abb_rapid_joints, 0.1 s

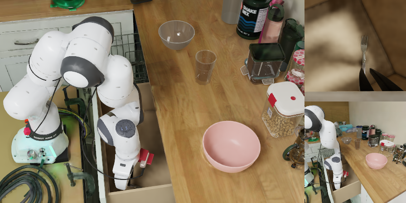R joints -40 27 16 -159 38 191 9, 274 -172 71, 0 1 -100, -46 -89 0, 24. Camera 206 -950 1436, 13 65 -75, 98 -20 0
MoveAbsJ [-39.5,27.4,16.2,-159.2,38.2,191.1,8.8], vmax, fine, tool0;
g_MoveTo 23.6;

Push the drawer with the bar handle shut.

MoveAbsJ [-21.2,11.4,-1.6,-164.6,35.2,178.8,14.1], vmax, fine, tool0;
g_MoveTo 24.0;
